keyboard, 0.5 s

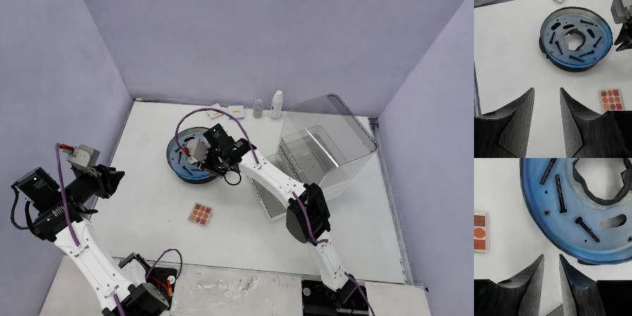R -82 830 449, -54 81 23, 23 -12 97, 16. L -338 655 352, 37 30 88, 93 -2 -38, 28. Camera 943, 1 86 52, 100 -1 0

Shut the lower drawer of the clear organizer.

R> d83 f58 s39 k3 q24 l25 z4
